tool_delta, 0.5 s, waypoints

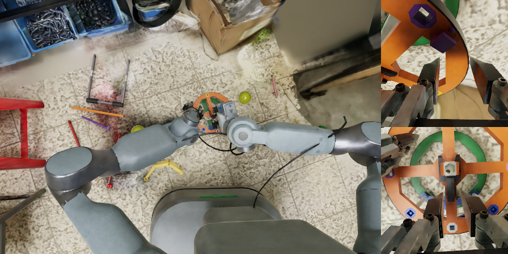R 197 924 78, -6 98 21, 96 0 29, 21. L 112 974 150, 24 86 44, -88 0 47, 34. Camera 1105, 9 100 5, 100 -9 0

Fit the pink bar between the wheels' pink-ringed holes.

R495651446485552476528 L500500500500500500501
